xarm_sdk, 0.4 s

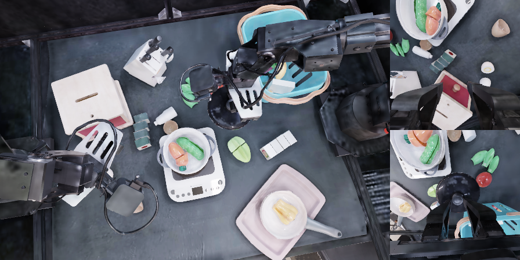R 66 -107 142, -6 11 -99, 100 -2 -6, 25. L -15 177 184, 24 -13 -96, -68 69 -26, 38. Camera -124 20 702, 24 -5 -97, -17 -99 1
right.set_servo_cartesian([66.4, -107.2, 142.2, -176.3, -6.0, 88.4])
right.set_gripper_position(354)
left.set_servo_cartesian([-14.6, 177.0, 184.4, -164.9, 4.6, -134.2])
left.set_gripper_position(543)

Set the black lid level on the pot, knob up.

right.set_servo_cartesian([12.9, -28.1, 153.2, -176.3, -6.3, 88.9])
right.set_gripper_position(211)
left.set_servo_cartesian([-11.9, 250.8, 200.2, -164.2, 4.4, -134.5])
left.set_gripper_position(542)
